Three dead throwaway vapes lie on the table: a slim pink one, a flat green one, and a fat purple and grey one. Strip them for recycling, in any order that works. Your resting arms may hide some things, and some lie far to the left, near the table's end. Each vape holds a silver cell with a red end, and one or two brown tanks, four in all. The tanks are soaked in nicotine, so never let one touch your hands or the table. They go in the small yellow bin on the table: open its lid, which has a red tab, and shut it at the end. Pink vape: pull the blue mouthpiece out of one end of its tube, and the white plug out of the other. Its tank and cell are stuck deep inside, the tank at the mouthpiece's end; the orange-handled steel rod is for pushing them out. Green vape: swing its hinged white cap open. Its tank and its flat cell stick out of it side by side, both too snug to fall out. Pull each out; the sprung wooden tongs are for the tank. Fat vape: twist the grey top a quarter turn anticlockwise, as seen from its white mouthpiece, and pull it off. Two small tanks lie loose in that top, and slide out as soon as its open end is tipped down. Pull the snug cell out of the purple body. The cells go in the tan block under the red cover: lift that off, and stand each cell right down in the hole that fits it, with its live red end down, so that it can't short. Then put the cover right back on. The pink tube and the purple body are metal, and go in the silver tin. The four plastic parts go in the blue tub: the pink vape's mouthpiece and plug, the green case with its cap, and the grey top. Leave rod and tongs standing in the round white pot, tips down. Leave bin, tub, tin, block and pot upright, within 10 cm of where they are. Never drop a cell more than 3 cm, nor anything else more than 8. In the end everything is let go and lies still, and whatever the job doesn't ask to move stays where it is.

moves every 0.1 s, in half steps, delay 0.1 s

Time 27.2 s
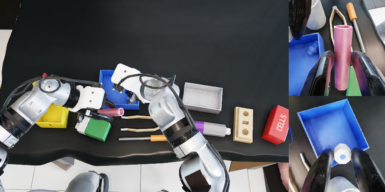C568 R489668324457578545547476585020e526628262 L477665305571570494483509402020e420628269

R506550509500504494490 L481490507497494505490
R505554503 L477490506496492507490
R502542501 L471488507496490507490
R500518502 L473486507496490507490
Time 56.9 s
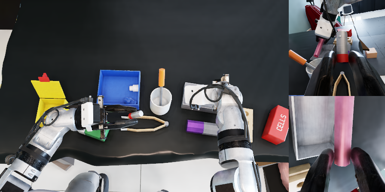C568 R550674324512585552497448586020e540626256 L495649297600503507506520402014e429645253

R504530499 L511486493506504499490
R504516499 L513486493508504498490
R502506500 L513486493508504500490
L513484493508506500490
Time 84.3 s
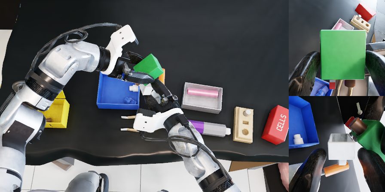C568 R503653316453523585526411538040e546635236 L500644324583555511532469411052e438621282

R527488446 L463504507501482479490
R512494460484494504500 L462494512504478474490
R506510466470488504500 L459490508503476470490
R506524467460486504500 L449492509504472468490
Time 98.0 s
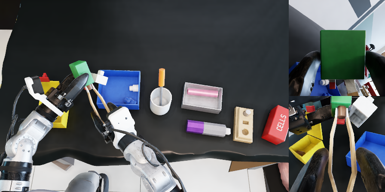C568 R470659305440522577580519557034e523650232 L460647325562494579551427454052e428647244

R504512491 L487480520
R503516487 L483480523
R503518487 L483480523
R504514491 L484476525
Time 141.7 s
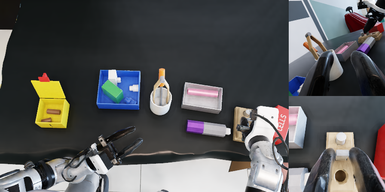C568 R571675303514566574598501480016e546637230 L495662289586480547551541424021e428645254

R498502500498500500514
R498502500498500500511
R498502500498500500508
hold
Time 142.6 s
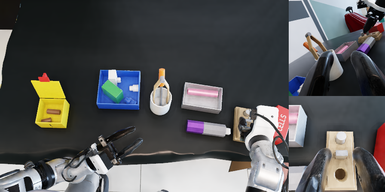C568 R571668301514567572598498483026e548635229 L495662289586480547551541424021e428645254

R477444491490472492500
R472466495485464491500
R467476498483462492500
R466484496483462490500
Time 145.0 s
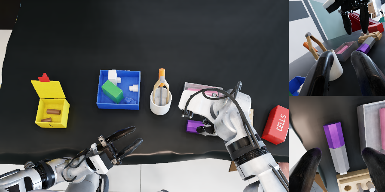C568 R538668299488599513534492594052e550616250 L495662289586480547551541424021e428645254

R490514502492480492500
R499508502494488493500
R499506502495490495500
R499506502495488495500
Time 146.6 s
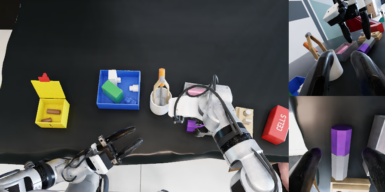C568 R535673299495600500514500599052e545615256 L495662289586480547551541424021e428645254

hold
hold
hold
R498524500 L500500502502498501532
R496548501 L500498502504496501532
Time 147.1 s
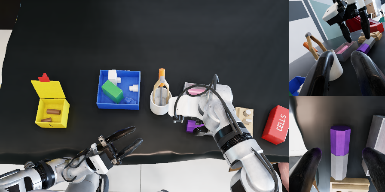C568 R535673299495600501514499599052e544617256 L495662289586480547551541424035e428645253

R498564499 L501496504505494503519
R501568496 L503496503505494503500
R505546495 L502496501505494503500
R505522495 L501496504507492502500
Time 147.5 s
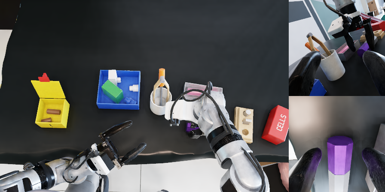C568 R533683300494600502514499599052e542620257 L495662289584480550553545428053e428645253

R505508495500498498471 L500496502507492502500
R502508493498498499471 L501496504507492502500
R502508493498498499483 L502494501505494503500
R503508495498498499490 L502496501505494503500
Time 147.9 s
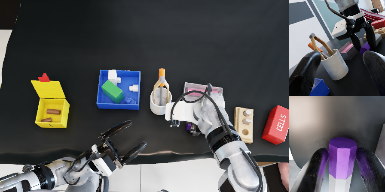C568 R534683300494600502514499599034e542621257 L495662289583480553555548432053e427645251

R501506496498498499490 L502496501505494503500
R501506496498500499490 L503496503507494502500
R503476495 L502494501506494500500
R501446496498502500490 L502496501504494501500
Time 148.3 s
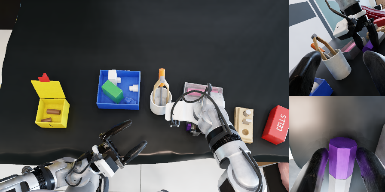C568 R535682299495600501514500599034e543620256 L495661290581480555556551435053e427645251

R497442497 L502496500502496501500
R490452502505510513490 L502496501504494501500
R491460504508520523490 L502496501504494501500
R491464506512528530490 L500496502505494503500
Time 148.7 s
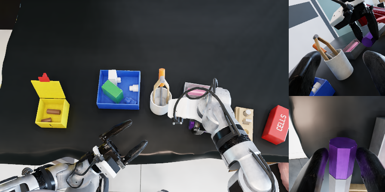C568 R535675299490599503520499598034e546617254 L495661290580480557558553438053e427645250

R489470507513530534490 L502494500507494502500
R489474507515530533490 L502494501507494502500
R488472509515532533490 L502496501507492502500
R488472511515532535490 L502496501504494501500
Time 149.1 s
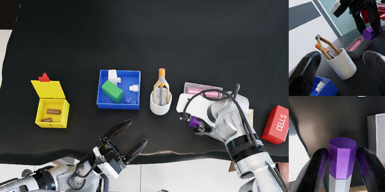C568 R534672298474596512538499592034e550618249 L495661290578480559559557442053e427645249

R488472511515532535490 L502496501504494501500
R491472513515532535490 L502494501505494503500
R491470513515530533490 L502494500507492502500
R491470513515530533490 L504494499506492500500
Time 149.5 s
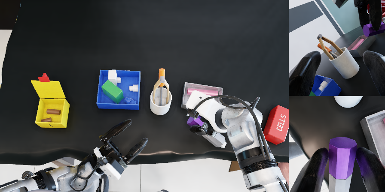C568 R533669299459588525556502583034e552620243 L495661290576480562560559446053e427646248

R491470513517532535490 L502496501505492503500
R491470513517532535490 L502494501505494503500
R491468515517532535490 L504494501504494501500
R492466517517532533490 L504494501506494500500
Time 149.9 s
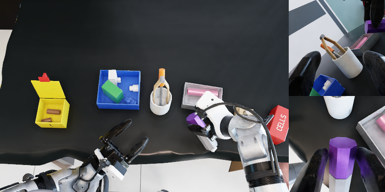C568 R531667300449575542572511569034e553623237 L496660291573479565561562451053e427646247

R491466515517532533490 L502496500505494503500
R491466515514532531490 L502496500505494503500
R489466515510534531490 L504494499504494501500
R487466516507536529490 L504494501506492500500
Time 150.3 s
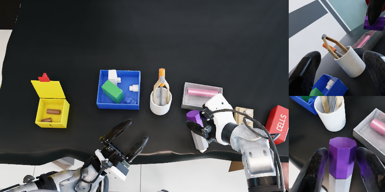C568 R531665301448565555582519554034e553626232 L496660291572479567561565454053e428646246

R486468512505536528490 L504494501507492502500
R486466512503536528490 L504494501505494503500
R487466514503538528490 L504494499505494503500
R485466512503538528490 L506492499504494501500
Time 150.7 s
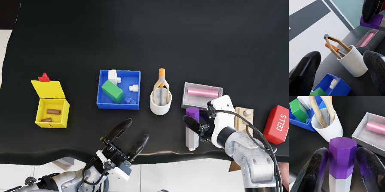C568 R529662303454557568589534531034e551631228 L496660292569479569562567460053e429647245

R485466512505536528490 L506492500506494500500
R483464513505536528490 L504492501506494500500
R483462513505536528490 L504494501505494503500
R482462511503536528490 L504494501505494503500
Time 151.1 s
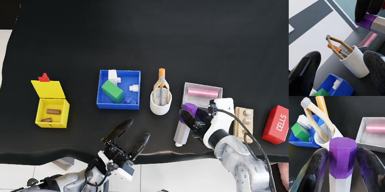C568 R526659305464551578587548510034e547637227 L496659292566478571562570464053e430647244

R482462511503536528490 L506492500505494503500
R478460512503536528490 L506492499507494502500
R478460512503536528490 L506492500506492500500
R478460512503534526490 L506492500504494501500
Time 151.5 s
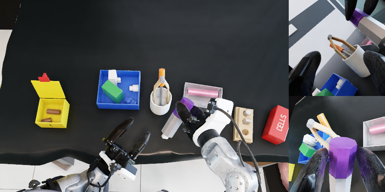C568 R523654307475546585579561490034e539643227 L497658293564476573562572469053e431648243

R480464509503530522490e451530510 L506494500504494501500
R481470507502524518490e455526509 L504496499
R483474504503518514490 L505494497504498501500
R486476503503514512490 L503496497
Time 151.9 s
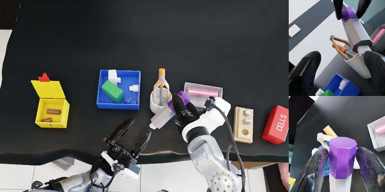C568 R521651309485545588570567478034e533647229 L497658293562476574562573472053e432648243

R481474505505512513490 L506496499502498500500
R479476505505510511490 L506494499502498500500
R476476504505510511490 L506494499
R480480503504508507490 L503494497
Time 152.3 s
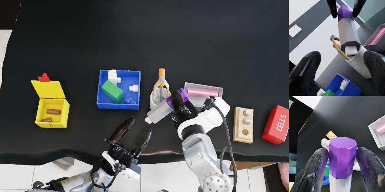C568 R520648310490544589564572471034e529649230 L498658294561476575562574473053e432648243

R484484500503502505490 L505494497
R485488500 L505496495
R485490500504496501490 L505498495
R484488500504494501490 L503498497
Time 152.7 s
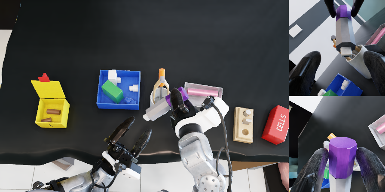C568 R520648310492544589562572469034e527649231 L498657293561476575562574474053e432648243

R484488500504494501490 L503498497
R487492499504496501490 L503498497
R491496498
R496498499
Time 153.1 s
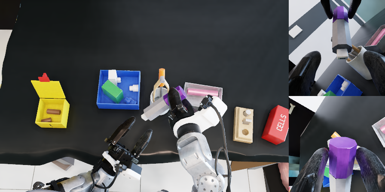C568 R518646310490543590562573472034e527649231 L498657293561475575562574474053e432648243

hold
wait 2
L513496517
L524490537502500500500
L529490550
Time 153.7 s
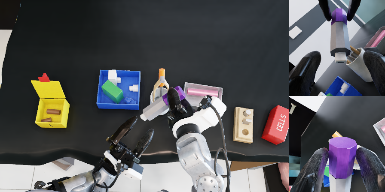C568 R518646310490543590562573472034e527649231 L501655295562474574562574474053e434648245

L523498550
L516500537
L504502524
L499502511
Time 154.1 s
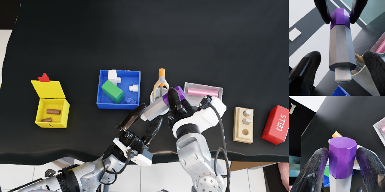C568 R518646310490543590562573472034e527649230 L505655301562474574562574474053e438648249

L498500507500498498468
L498500507500498498468
L498498507500498498482
L498498507500500498490
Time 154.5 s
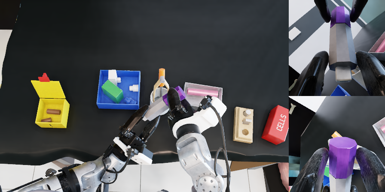C568 R518647310491543590562573472034e527649230 L505655301562474574562574474033e439648249

L498498507500500498490
L497498505500498498490
R498500500507492504490 L497500505488506495490
R498498500517488508490 L499500504476514487490
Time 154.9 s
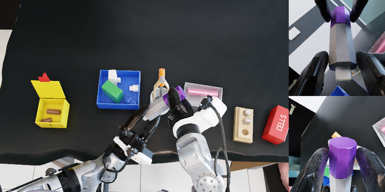C568 R518646310488540591561575475033e528649229 L505655302563476574563571469033e438648250

R500502500519486512490 L500502502467520484490
R500500500521486511490 L500502500467522484490
R498500500521484511490 L500500500467522484490
R500500500521484511490 L501500498465522482490
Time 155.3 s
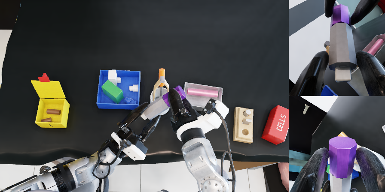C568 R518646310479528594558580488033e529649226 L505655302570483570564559451033e435648251

R500500500523484511490 L501500498465522482490
R498498500523484511490 L500500498465524482490
R498498500523484511490 L500498498466524482490
R500496500524484513490 L501496498466524482490
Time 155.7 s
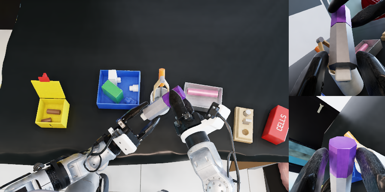C568 R518646310468512594553584507033e530649223 L504656302578490562560537429033e433647252

R501496498522486513490 L501498498466522482490
R501498498522486513490 L501498498465522482490
R500496498524484513490 L501498498466524482490
R498498500524484513490 L501500498466524482490
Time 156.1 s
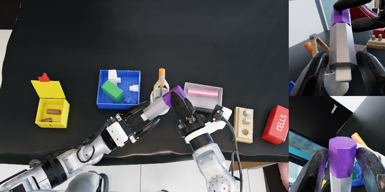C568 R518646310459497591545586523033e531648224 L505655302585494552553514416033e432646253

R498498500515490509490 L500500500479514489490
R498500499507494504490 L500500500491506496490
hold
hold
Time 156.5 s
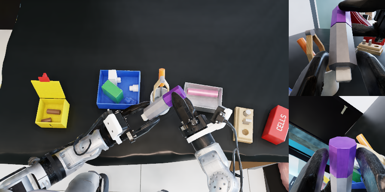C568 R518646310457492590543586528033e532648225 L505656302587494549550507413033e431646254

R505492503 L495502495
R512488505 L488506493
R517486508 L485510491
R523484509 L485512491
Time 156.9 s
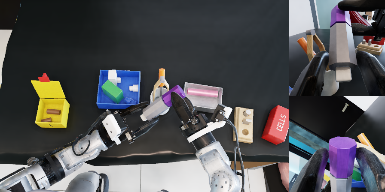C568 R518645310454492589542586529033e533647225 L504656302587493549550507413033e431646253

R525486508 L485512491
R525488508 L486510493
R525488508 L486510493
R525488508 L486510493
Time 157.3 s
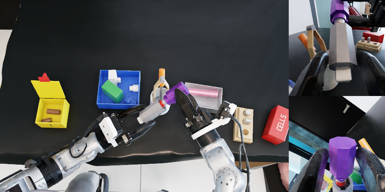C568 R520643312454491589541586530033e534647227 L502658300587494549549506413033e430646252

R520494507 L488506495
R517498504 L493502498
R515500502 L496500499
R513498503
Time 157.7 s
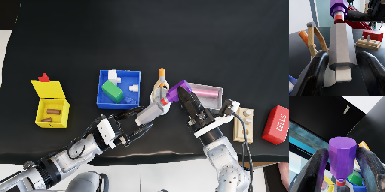C568 R521642312454491589541586530033e535646228 L501658300587494549549506413033e429646252

R513498503
R513498503
R511500501
R506500500
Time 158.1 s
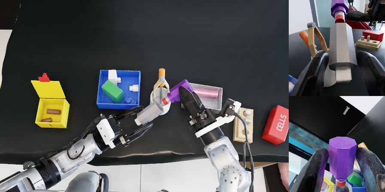C568 R522642312455491589542586529033e535646228 L500658300587494549549507413033e429646252

R504500501
hold
hold
hold
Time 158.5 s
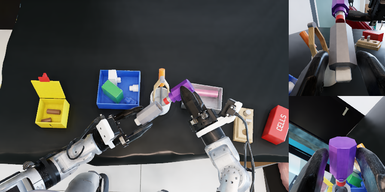C568 R523642312456491589542586529033e535646227 L499659300587495549550508414033e427645250

hold
R502498493501504498490 L470504495509492510490
R505498486503506497490 L442510492518484520490
R505494480507508494490 L425506490523478525490
R505492478509508494490 L428500492527476524490
R502494485507506496490 L456496497518484516490
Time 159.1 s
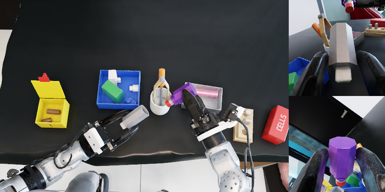C568 R524642309460490591545584529033e534647224 L487662298580501559557526422033e420642245

R500492484507504496490 L456496497518484516490
R501494479507506496490 L439502495521480519490
R499496482505504497490 L451502496517486516490
R501494481505504497490 L451498496518486516490
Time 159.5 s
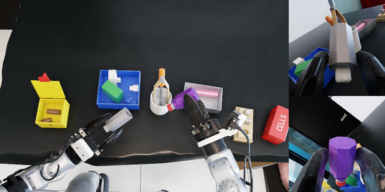C568 R525642306463488592548583530033e533647220 L478663297575504566560539430033e416640241

R500494475507506494490 L439498495521482519490
R500496469507508494490 L421506491525476527490
R500492469507508494490 L422502495530476528490
R499492471507508494490 L422502495528476528490
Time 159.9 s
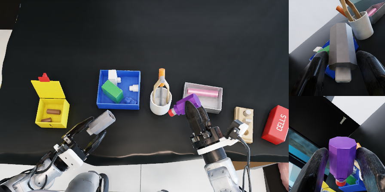C568 R526641302467486593551581530033e531648215 L466664295565504576561556444033e412636236

R498492469507510494490 L420504495528474528490
R496492470507510494490 L417508496524472529490
R496492470507508494490 L415510499520470530490
R496492470507508494490 L416510501519468532490
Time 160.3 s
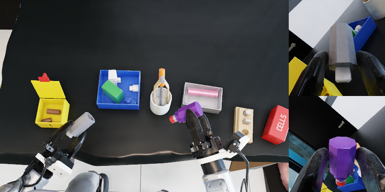C568 R526640297472484595555578529033e528648209 L453665294552502585558573463033e410633230

R496494468507508494490 L416508503517468533490
R495494479505506497490 L419508504517468533490
R496496491 L421508506517468533490
R495500497 L424508509517466533490
